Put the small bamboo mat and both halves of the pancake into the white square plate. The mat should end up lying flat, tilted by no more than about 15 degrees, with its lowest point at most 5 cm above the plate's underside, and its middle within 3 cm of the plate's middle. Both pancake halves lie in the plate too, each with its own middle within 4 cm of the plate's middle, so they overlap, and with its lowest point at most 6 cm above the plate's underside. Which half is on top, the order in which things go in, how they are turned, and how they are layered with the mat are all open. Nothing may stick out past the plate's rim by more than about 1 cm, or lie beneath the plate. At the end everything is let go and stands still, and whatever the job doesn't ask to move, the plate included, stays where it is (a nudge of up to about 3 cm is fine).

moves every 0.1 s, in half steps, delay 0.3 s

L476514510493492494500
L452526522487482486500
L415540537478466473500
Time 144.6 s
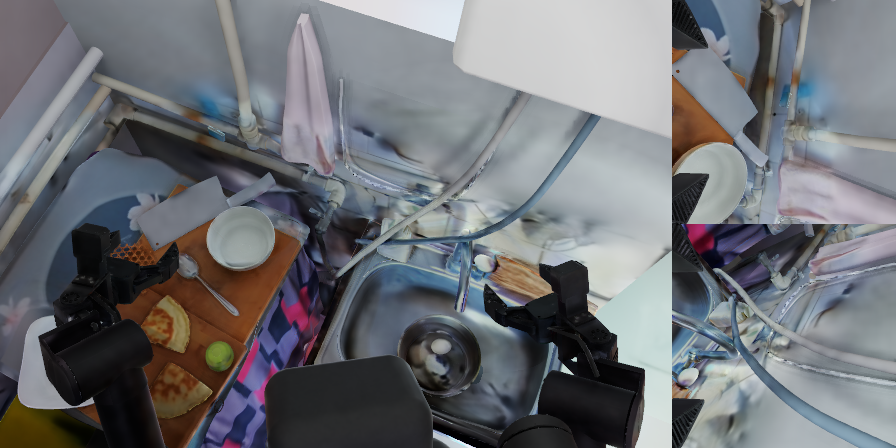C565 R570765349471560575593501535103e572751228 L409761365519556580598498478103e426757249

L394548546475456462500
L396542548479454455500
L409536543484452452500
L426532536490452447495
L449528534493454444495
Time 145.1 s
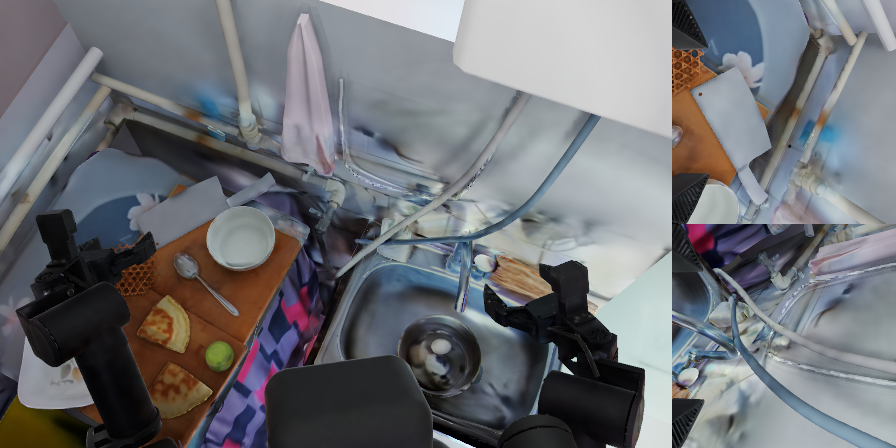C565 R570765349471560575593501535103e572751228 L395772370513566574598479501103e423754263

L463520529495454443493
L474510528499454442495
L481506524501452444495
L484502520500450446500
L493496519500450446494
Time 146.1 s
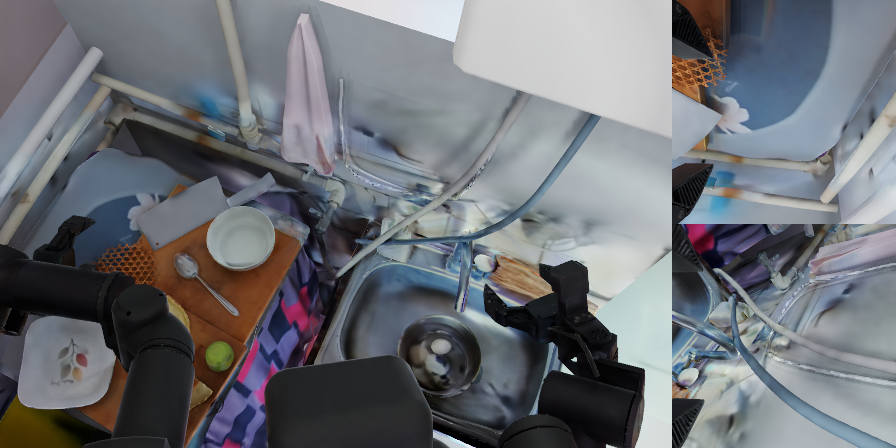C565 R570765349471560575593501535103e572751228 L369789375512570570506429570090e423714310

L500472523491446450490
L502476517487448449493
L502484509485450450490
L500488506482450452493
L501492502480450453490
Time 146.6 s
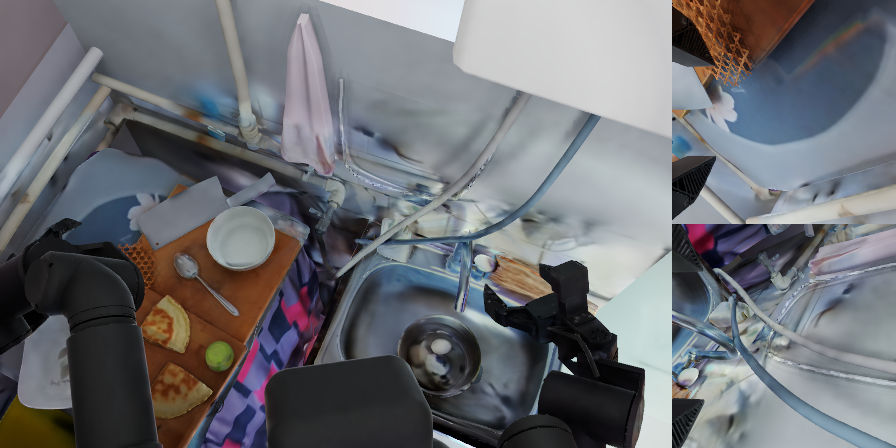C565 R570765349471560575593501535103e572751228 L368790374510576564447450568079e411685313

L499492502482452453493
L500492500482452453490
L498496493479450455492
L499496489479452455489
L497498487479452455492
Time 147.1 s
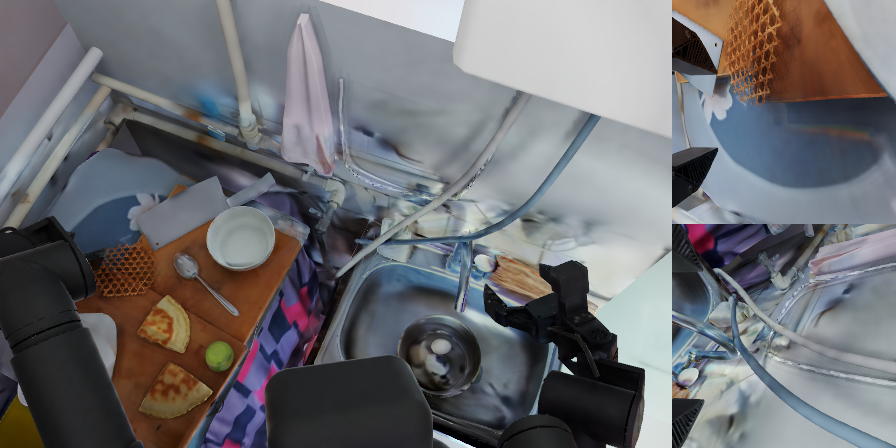C565 R570765349471560575593501535103e572751228 L367791372517583554409493540066e401672308

L495498480478450459490
L499500473476450458493
L503500466476450458489
L500502461476450460492
L507502452475454462490
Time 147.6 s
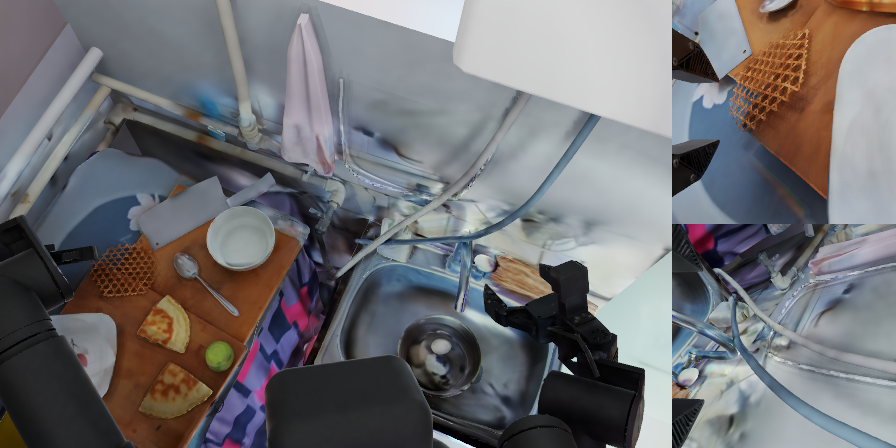C565 R570765349471560575593501535103e572751228 L366791368527584546405532497053e396673304

L509504451475456464493e481544486
L508514463482470474494e489544493
L502526471487484486500
L501520482493492494500
L498510491
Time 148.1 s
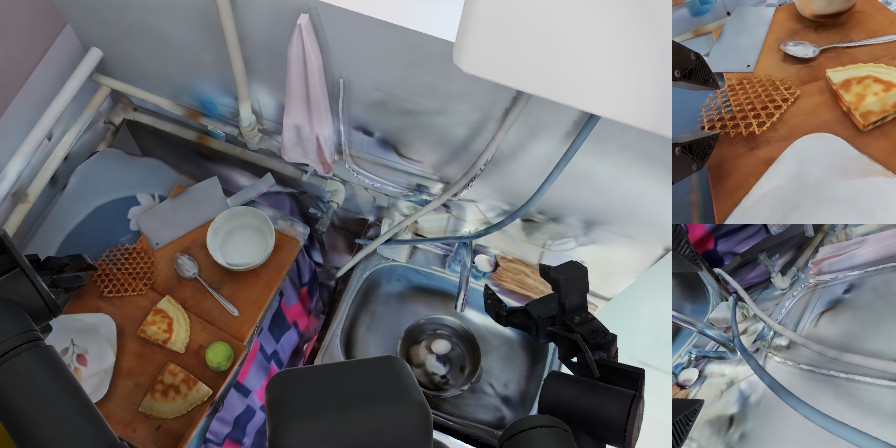C565 R570765349471560575593501535103e572751228 L370790357540582542436557448039e390681300

hold
hold
hold
L499510502
L499522502
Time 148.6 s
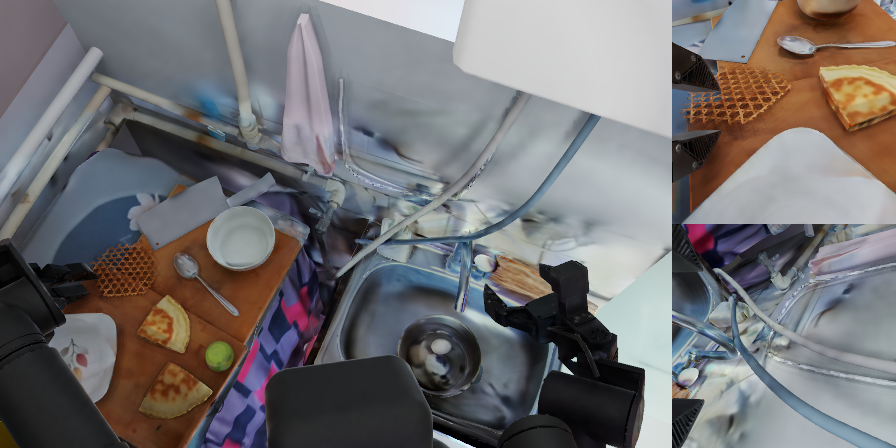C565 R570765349471560575593501535103e572751228 L370793354541582540442557443036e389686299

L503532503
L504536501
L511530507498500499495
L516526511498500499495e515536506
L517514513e518522511
L515512504
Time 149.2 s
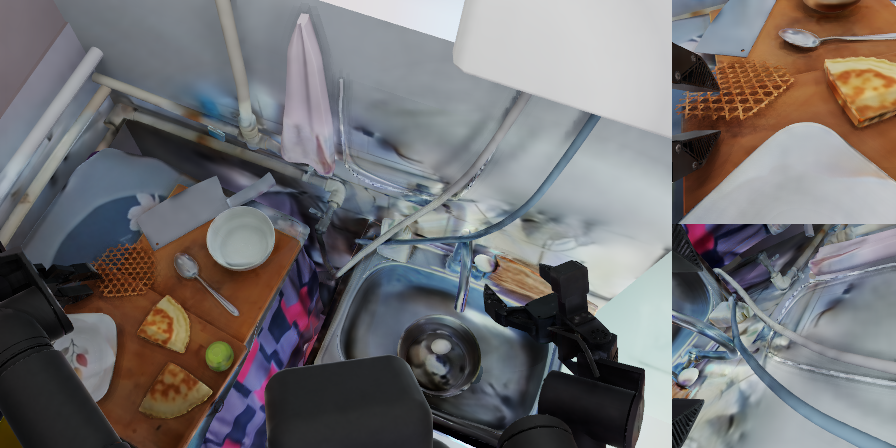C565 R570765349471560575593501535103e572751228 L370798356541582541442558443036e389692299

L503508497498502501476
L494510490498500499476
L492506490498500499483
L495502495500500500495
L502496501
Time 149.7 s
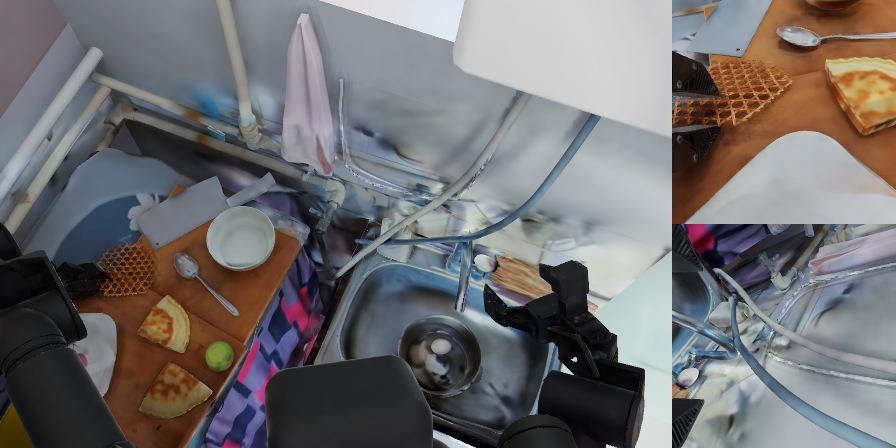C565 R570765349471560575593501535103e572751228 L373801358541582540441557443019e392696300

L505490504
L510478509
L513470512
L516462517
L516458519
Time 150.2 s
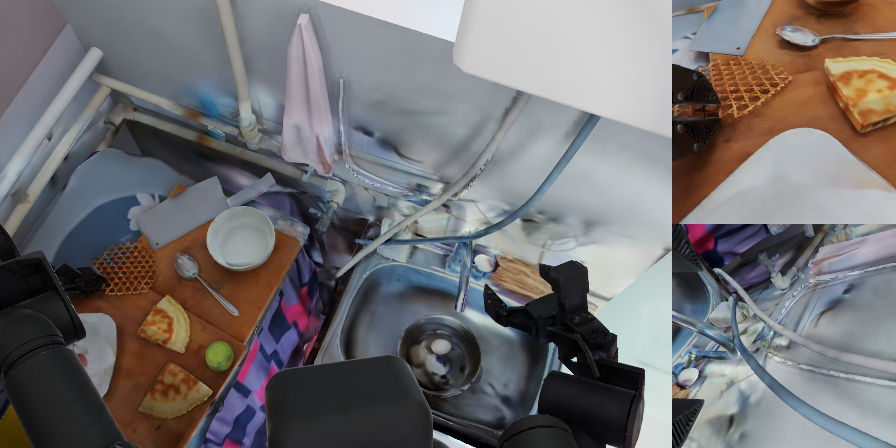C565 R570765349471560575593501535103e572751228 L373800357541582540442558442011e391695300

L511452507505492497500
L505450491507484496500
L501446480508482494500e511420505
L502442484510482494500e512428501
L496446462509466496500
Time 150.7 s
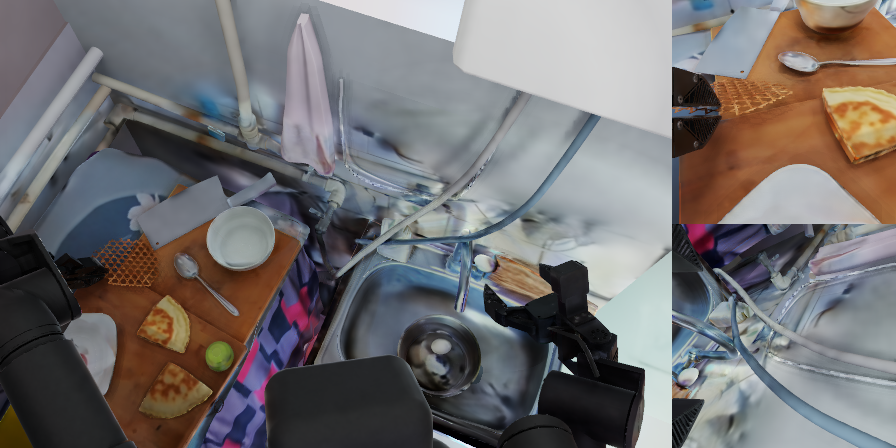C565 R570765349471560575593501535103e572751228 L375791359540581543444559441007e394683303

L500500500500500500500
L500500500500500500500
L495496511506494502500
L500498484499494498500
L499496502
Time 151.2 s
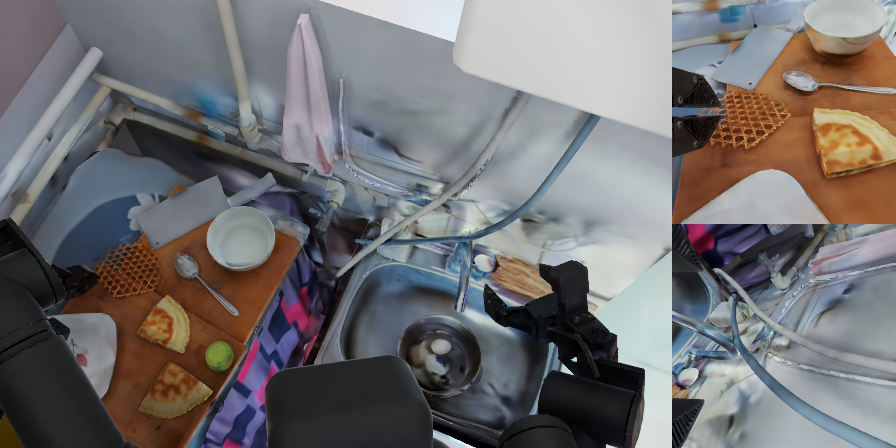C565 R570765349471560575593501535103e572751228 L375783355536577552454563438007e395669303

hold
hold
hold
L489490503500508500522
L477478508499516498522
L471520515501516498523
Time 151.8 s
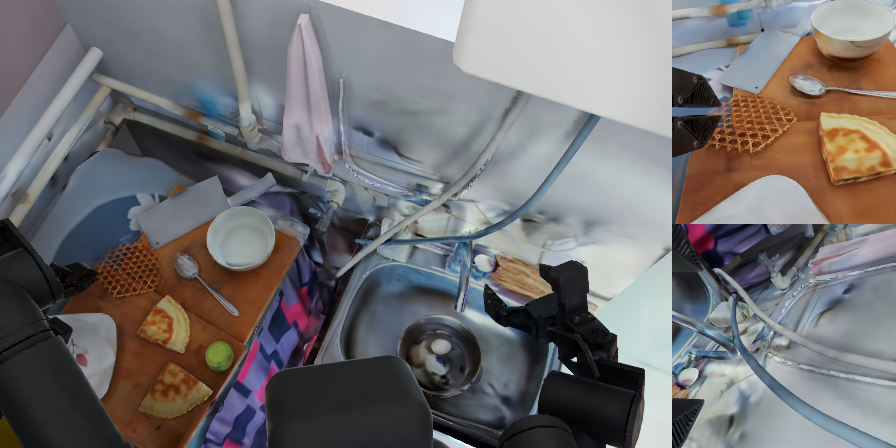C565 R570765349471560575593501535103e572751228 L375783354535577554456564437007e394669302

L474570512502514501512
L487580494498508499507
L495562488
L500530494
L501512496
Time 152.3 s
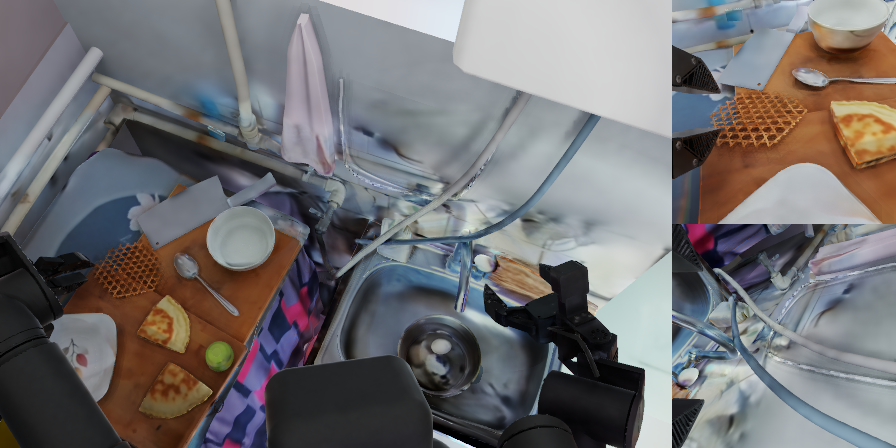C565 R570765349471560575593501535103e572751228 L370787357542576550449565443033e390681300

hold
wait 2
L499512502500500500496
L500522500
L503532497498500499491
L504536499498500499493
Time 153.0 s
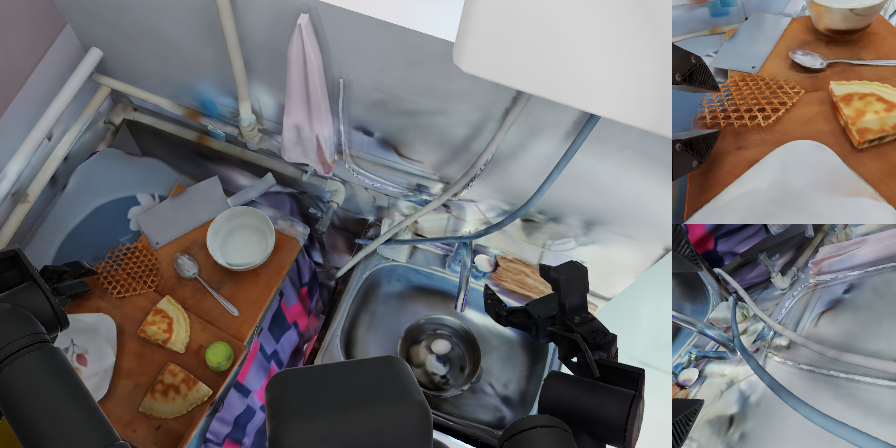C565 R570765349471560575593501535103e572751228 L370793356542576549449565443035e389688299

L509534507498500499492
L514530508498500499495
L516518511
L514508510
L507506504500500500482
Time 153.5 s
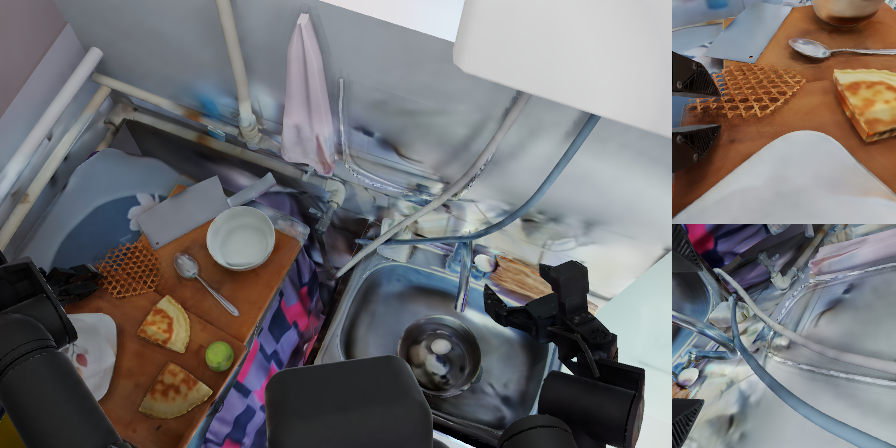C565 R570765349471560575593501535103e572751228 L371800358542576549450564443025e389696298

L499510496500500500482
L498506493500500500488e504514499
L499502496
L504496499
L509488505
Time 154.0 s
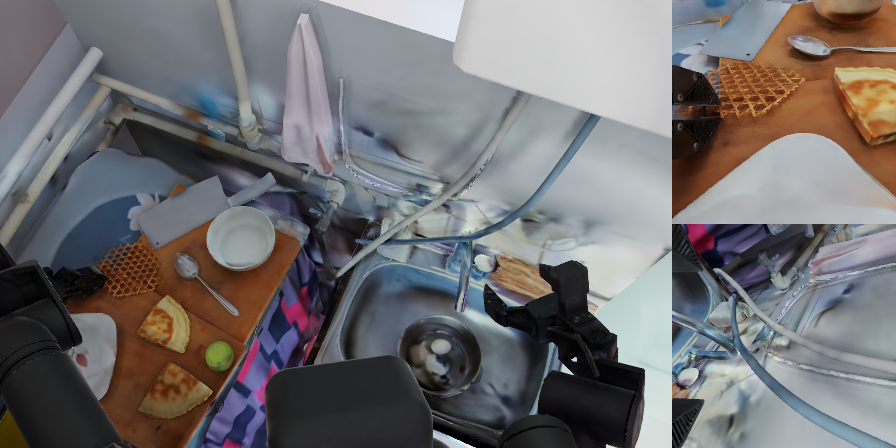C565 R570765349471560575593501535103e572751228 L372801359542576549450565443010e390698298

L513472512498502499490
L516458519
L511450507502494501492
L504448493504486501493
L502444484502484499494
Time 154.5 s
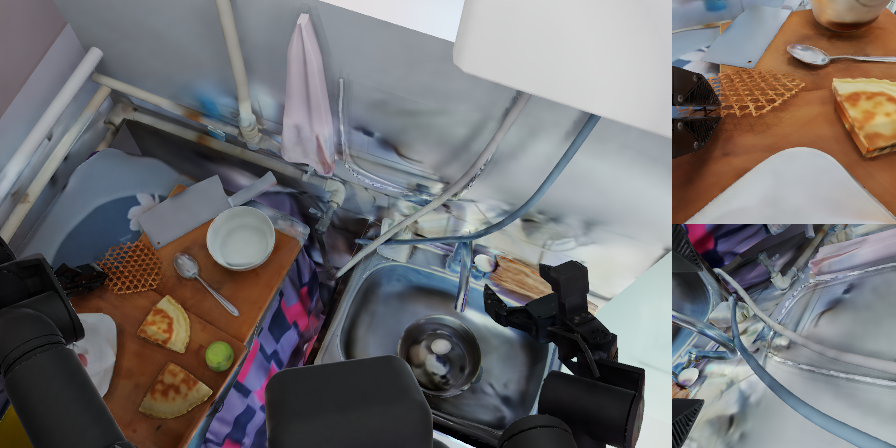C565 R570765349471560575593501535103e572751228 L374798360543576549450565442008e391694300

L502442486505484497495
L497440466506468500500
L493440444504452499500
L494446432504446499500
L493452436506448500500
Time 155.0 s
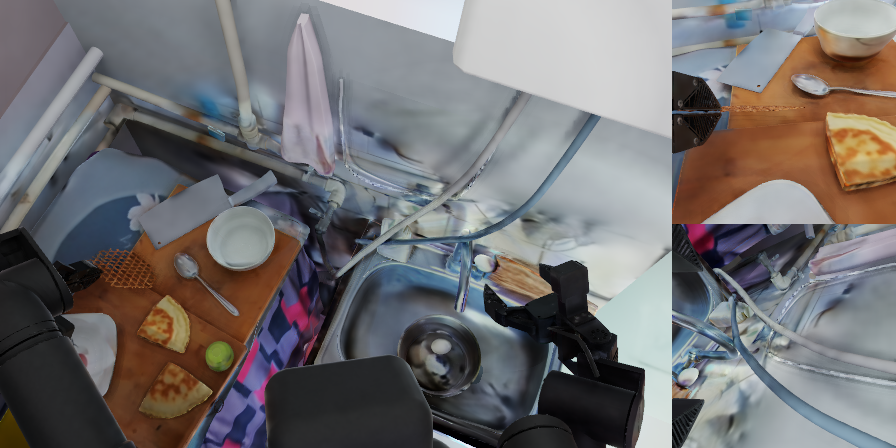C565 R570765349471560575593501535103e572751228 L374786357536574557459567438002e395675303

L496464432504448499499
L491468435504448501499
L493476434502448501499
L494480432502448499499
L494484430504448499499
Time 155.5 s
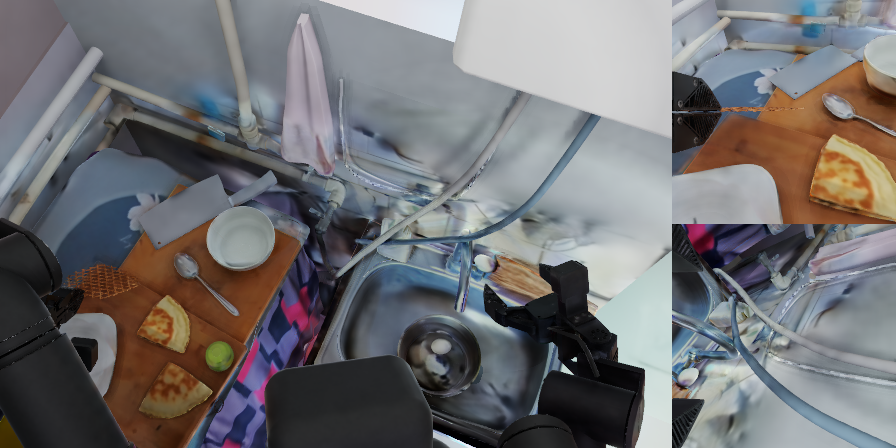C565 R570765349471560575593501535103e572751228 L372777343509571570489570430002e400655302

L492486429504448501499
L494494430502448501499e493480481
L496498431502448499499e485486479
L498508431505448497499
L498518431505450497499
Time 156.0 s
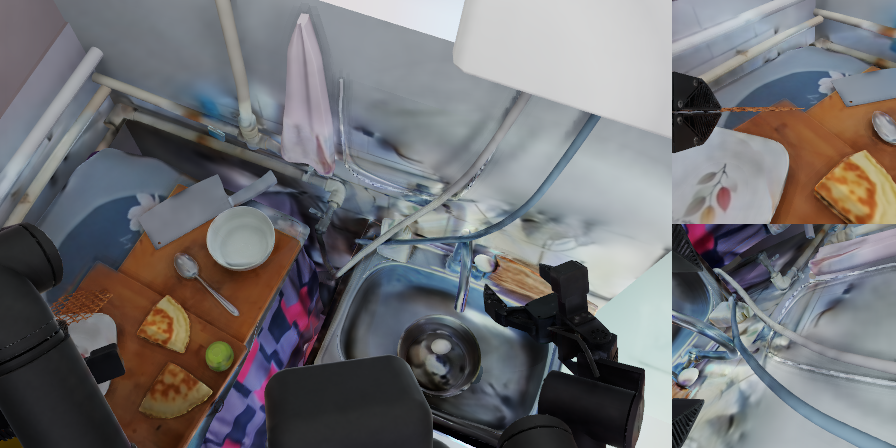C565 R570765349471560575593501535103e572751228 L368772323470568567525573436002e403648300

L504532449501468496499
L505540468499484498499
L502524486500492500499
L502510494
hold
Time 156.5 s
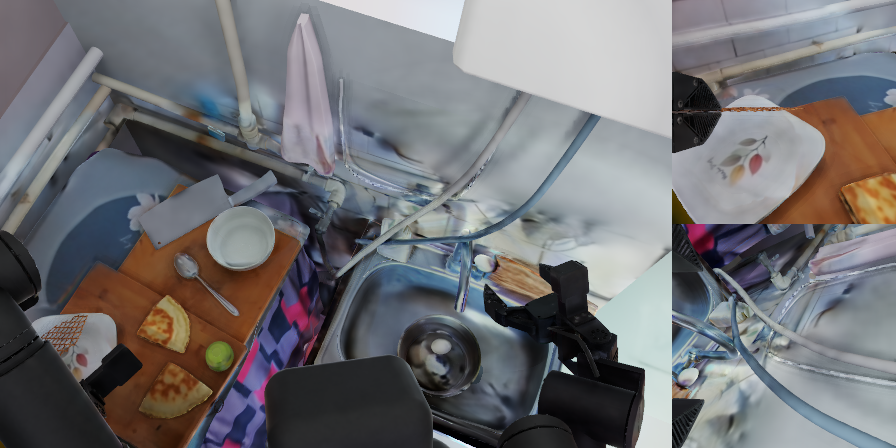C565 R570765349471560575593501535103e572751228 L366775309448567553547574452002e399650297

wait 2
L509510496
L520518495
L527538485498500499514
L529550477498500499505
L524556473
